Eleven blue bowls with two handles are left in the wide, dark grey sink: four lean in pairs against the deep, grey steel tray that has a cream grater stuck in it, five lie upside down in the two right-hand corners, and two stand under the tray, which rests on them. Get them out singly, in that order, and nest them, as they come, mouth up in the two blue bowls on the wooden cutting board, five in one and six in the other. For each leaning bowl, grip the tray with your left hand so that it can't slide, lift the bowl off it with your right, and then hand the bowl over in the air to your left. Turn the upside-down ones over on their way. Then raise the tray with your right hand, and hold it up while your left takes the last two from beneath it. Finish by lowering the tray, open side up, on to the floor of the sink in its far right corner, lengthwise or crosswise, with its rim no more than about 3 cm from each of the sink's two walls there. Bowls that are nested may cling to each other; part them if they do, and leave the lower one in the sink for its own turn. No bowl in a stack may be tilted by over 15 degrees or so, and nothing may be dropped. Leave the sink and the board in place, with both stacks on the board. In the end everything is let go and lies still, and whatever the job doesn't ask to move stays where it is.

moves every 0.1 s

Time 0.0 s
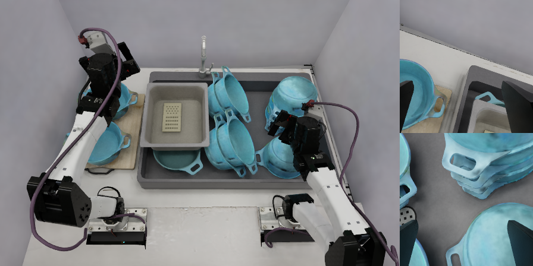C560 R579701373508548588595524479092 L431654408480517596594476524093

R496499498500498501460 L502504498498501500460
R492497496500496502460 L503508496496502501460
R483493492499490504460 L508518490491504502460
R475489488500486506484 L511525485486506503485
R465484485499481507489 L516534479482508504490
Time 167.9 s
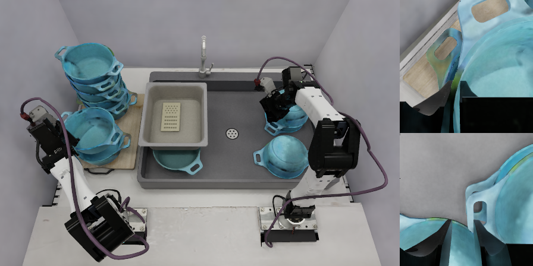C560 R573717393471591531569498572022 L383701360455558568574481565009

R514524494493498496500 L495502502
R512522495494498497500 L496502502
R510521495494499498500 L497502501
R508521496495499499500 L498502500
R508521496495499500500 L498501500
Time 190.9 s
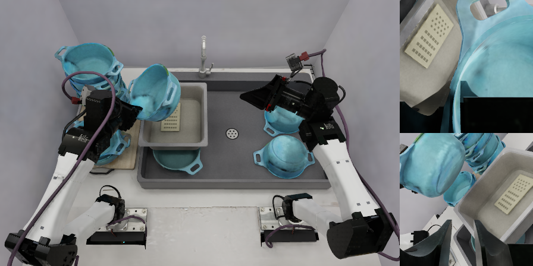C560 R532647368414503552541564565023 L449668370507554584547424545010

R519548514492505482500 L465517479498496513492
R522552516492505480500 L460520477497495514492
R520547515492505484500 L467518481497496512492
R521550515491505483500 L468517481497497512492
R523551515492505482500 L467518482496497513492
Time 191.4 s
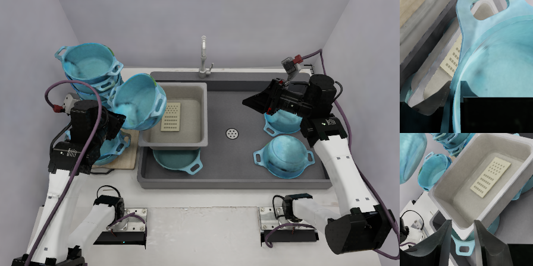C560 R536657371417518553552557564023 L436670363492554584554432549010

R525554516492505479500 L461521480495496514492
R522547514492505483500 L471518483496498511492
R523549512492504482500 L473518484495499511492
R525551512492504481500 L473519486494500511492
R528555514492504479500 L466520485494499512492
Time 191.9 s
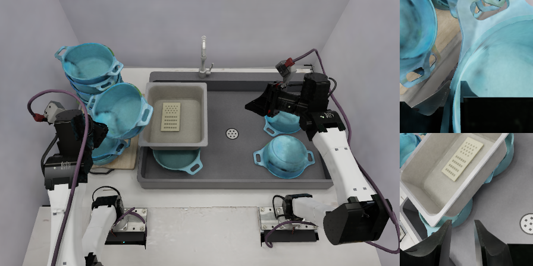C560 R540668374422533553562547563023 L420672355474554580559443557010

R530559514491503477500 L462523487493498513492
R532561513491502477500 L464523490493500513492
R532559512491502477500 L467522494493502513492
R533559510491501477500 L466520501493503513492
R533558509491500477500 L464518508494503513492
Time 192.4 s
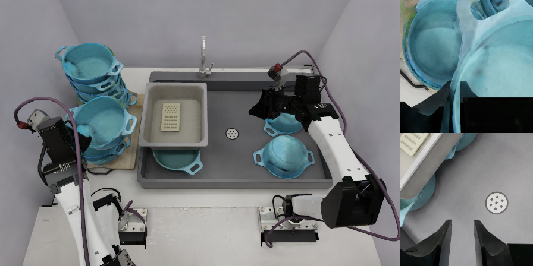C560 R547683380431551551571533562023 L404679349457557570560461569010

R534557509491500477500 L462516513495503513492
R536558508491499476500 L461518519495502512492
R537559507490498476500 L461518522496502511492
R536556506490498477500 L465516523498502511492
R537555505490497477500 L469516521499501510492
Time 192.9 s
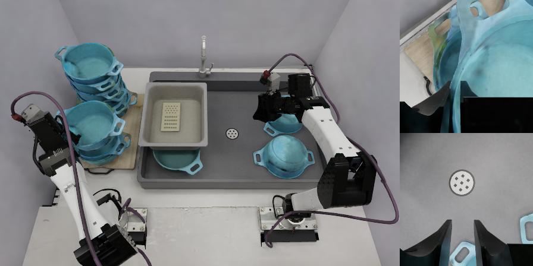C560 R554699385443568547575518564023 L390687353450560562563477574010

R538555503489496477500 L474518519500500508492
R538552502489496478500 L479516516501500507492
R540554501489496479500 L483515513502500506492
R541555499488495479500 L488516509503500504492
R539550498489495480500 L492514507503500503492
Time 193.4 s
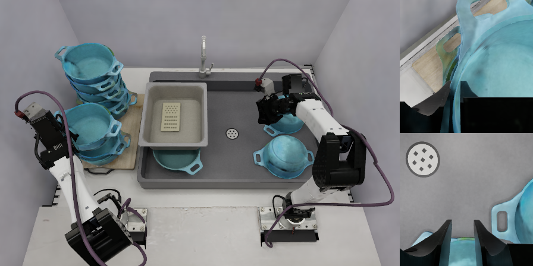C560 R563714390457581540572505569023 L384693356447560560565483574010

R537548498489496482500 L494511505504500502492
R534544497490496484500 L496507505503500501492
R531540497491497486500 L497506505503500501492
R527532496492499489500 L498505504503500501492
R523528496493500492500 L498505504503500500492
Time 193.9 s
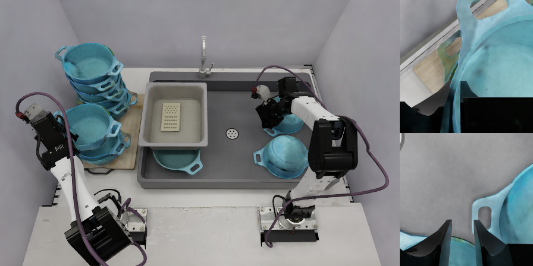C560 R569726392467588533569498573023 L383694357445558560564484575010

R521525495494500494500 L499506503
R520525495494501495500 L500506503
R519526493493501496500 L500505503
R517526491492501496500 L500502502
R517526489492501496500 L500499502
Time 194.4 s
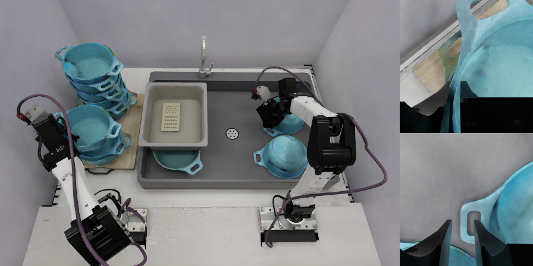C560 R571729395469589534568495574023 L382696357445557560564483575010

R516526488492502497500 L501498502
R516526488492502497500 L502500501
R515524486492502497500 L503501501
R514523484491502497500 L502501500
R514522482491502497500
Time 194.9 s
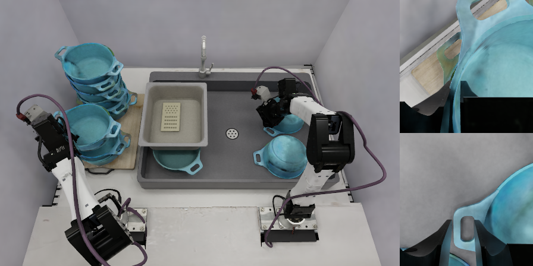C560 R572730397469588536567494574023 L382696358445557561565483574010

R514521481490502497500
R514521480490502497500
R513522480490502498500
R512520480490502498500
R507516482491501499500
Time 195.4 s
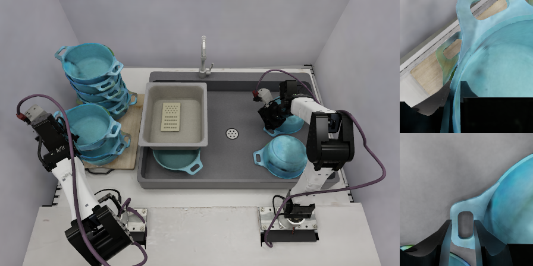C560 R575734394471590532569496573023 L382696358445557561565482574010

R503508487494500499500
R500502493497500500500
R499500496
hold
hold
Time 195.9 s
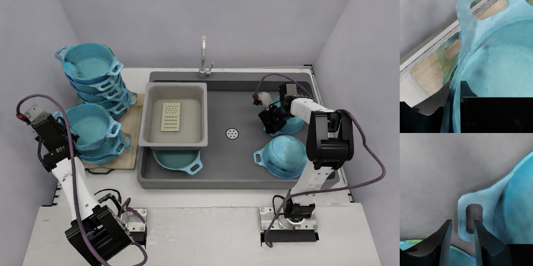C560 R576736391472592528569499573023 L382696358445557561565482574010

R499498502
R499498502
R499498502
R499497502
R499498502
R500498502
R500498502
R500498502
R499498502
R499498502
R499498502
R500498502
R500499502 L501503500
R500500501 L502506500
R499502500500500500500 L502514500501500499492
R499505499499500500500 L503520501
R499508498497500500500 L502522503503500500492
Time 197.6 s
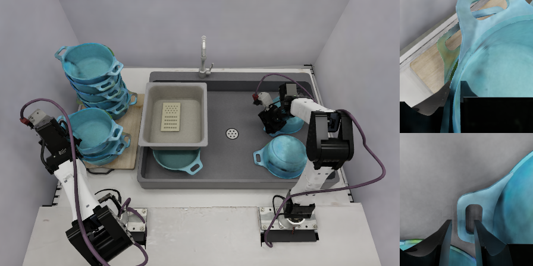C560 R576736392472592528569499573023 L384702356447560560564482575010

R500511496496500500500 L500520505504500501492
R500513496496500500500 L498512508506501502492
R500515495495500500500 L498511506504501502492
R500515495495500500500 L498510505
R500515495495500500500 L498509504
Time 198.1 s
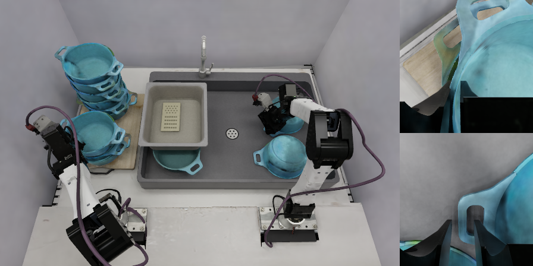C560 R576737391472592527569500573023 L384707357446558562563479575010

R500512496496500500500 L498508504
R500511496496500500500 L498508503
R500510497497500500500 L499507503
R500510497497500500500 L499506503
R500510496497500500500 L499505503
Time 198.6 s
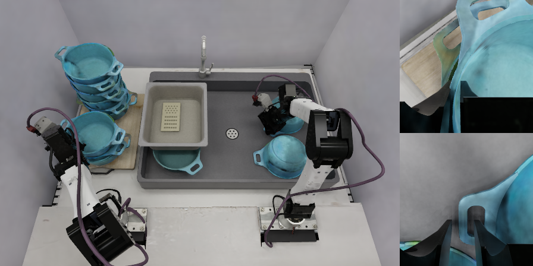C560 R576738391472592526569500573023 L384708357446556562563479574010

R500510497497500500500 L499505502
R500509497497500500500 L499505502
R500506498 L499505502
R500502499499500500477 L500505501499501500524
R500502499499500500477 L500505500498501500524
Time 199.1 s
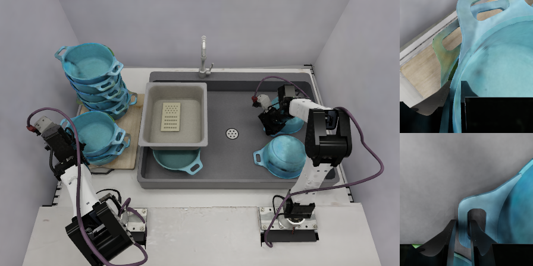C560 R576740391472593525569501573013 L383708358446555563564478574020

R500502498499500500485 L501505499498501500522
R500502497498500500489 L501506497
R500502497498500500489 L502504497
R500502497498500500489 L501502498
R500502497 L501502498
R500502497 L501502498
R500502497 L501502498
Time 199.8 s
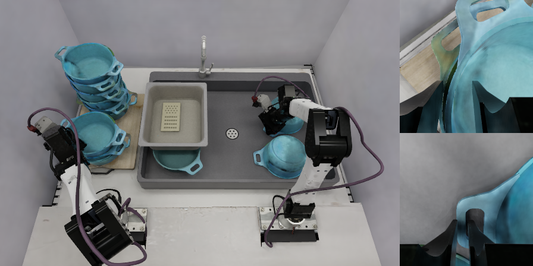C560 R576740391472593525569501573011 L383709358446556563564478574033

R500502497 L500498497
R500502497 L500495497
R500498497 L498483496
R500495498 L496470495
R500485498 L493455495
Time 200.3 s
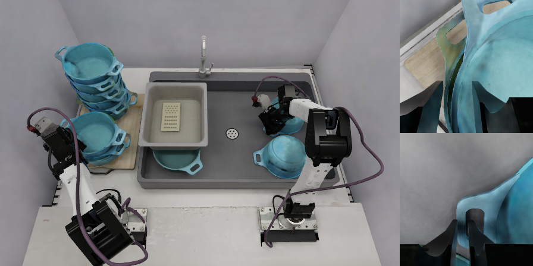C560 R576740391472593525569501573011 L383708356447559561564480574033

R500474497 L493447497503500502500
R500465498 L496458497
R500460500 L500474497
R500458503503500500490 L502486497
R500457506505500500490 L502488498
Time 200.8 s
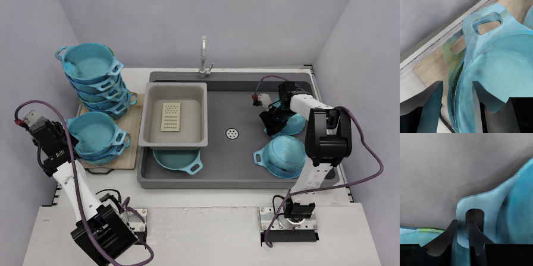C560 R576736388472594517569507572011 L381698355446557562564480575033

R500459509508500500490 L500485500
R500460513509500500490 L499483502
R500461515510500500490 L498484502503500501500
R500461516510500500490 L498485502503500501500
R500461516511500500490 L498484503503500501500
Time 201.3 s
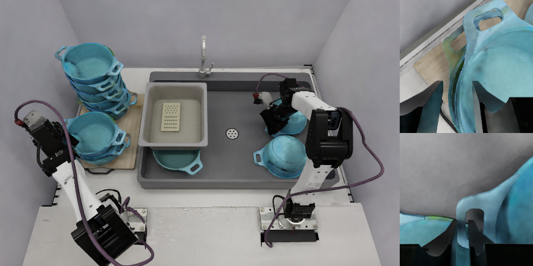C560 R576732386472595514569509572011 L382698354447559561564480575033

R501461516511500500490 L498484503503500502500
R501461516511500500490 L498486503503500502500
R501464516511500500490 L499492502
R500467516511500500490 L500498500
R500469515511500499490
